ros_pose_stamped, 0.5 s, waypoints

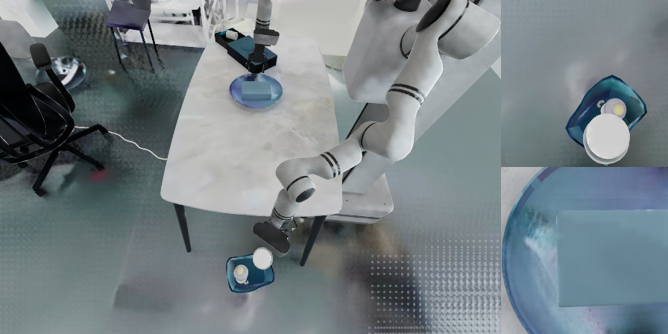R 417 -214 83, 8 2 -100, 99 13 8, 63. L 290 546 -33, 7 12 -99, 87 -50 0, 64. Camera 352 754 700, 4 -55 -83, -99 -11 2
right_pose: {position: {x: 0.4171, y: -0.2138, z: 0.0829}, orientation: {x: 0.661, y: 0.750, z: 0.034, w: 0.025}}
right_gripper: {position: 0.0635}
left_pose: {position: {x: 0.2898, y: 0.5463, z: -0.0329}, orientation: {x: -0.863, y: -0.500, z: -0.058, w: 0.035}}
left_gripper: {position: 0.0640}

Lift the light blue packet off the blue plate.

right_pose: {position: {x: 0.4171, y: -0.2140, z: 0.0829}, orientation: {x: 0.660, y: 0.750, z: 0.034, w: 0.025}}
right_gripper: {position: 0.0642}
left_pose: {position: {x: 0.2896, y: 0.5419, z: 0.0250}, orientation: {x: -0.886, y: -0.458, z: -0.062, w: 0.032}}
left_gripper: {position: 0.0642}
